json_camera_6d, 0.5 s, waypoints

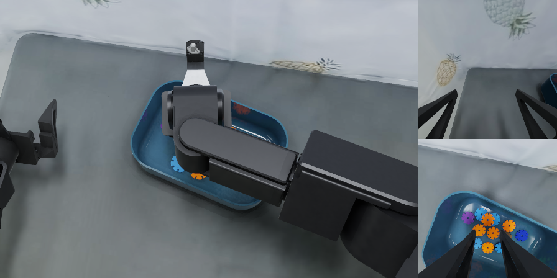R -19 -34 1033, -1 5 100, 100 -2 1, 40. L -290 -55 991, 16 -75 65, 99 13 -8, 99. Camera 1030, 0 -33 -94
{"right": {"position": [-0.019, -0.034, 1.033], "rotation": [-0.023, -0.998, 0.053, 1.000, -0.023, 0.007], "gripper": 0.040}, "left": {"position": [-0.290, -0.055, 0.991], "rotation": [0.024, -0.651, -0.758, 0.988, 0.133, -0.083], "gripper": 0.099}}

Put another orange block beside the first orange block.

{"right": {"position": [-0.018, -0.027, 1.086], "rotation": [-0.049, -0.997, 0.066, 0.999, -0.049, 0.009], "gripper": 0.040}, "left": {"position": [-0.290, -0.055, 0.991], "rotation": [0.024, -0.650, -0.759, 0.988, 0.133, -0.083], "gripper": 0.099}}
